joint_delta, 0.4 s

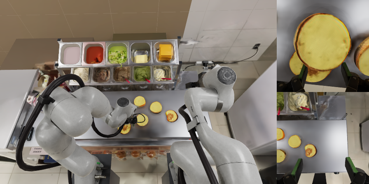R joints -3 -62 -7 -160 -4 125 -5, 349 -359 395, 46 -2 -89, 2 -100 3, 85. L joints -30 6 -11 -161 0 166 -51, 268 57 23, -3 0 -100, 20 -98 0, 70. Camera -184 -38 1189, 54 1 -84, -1 -100 -2

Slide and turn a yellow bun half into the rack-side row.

L528543548571499476450501
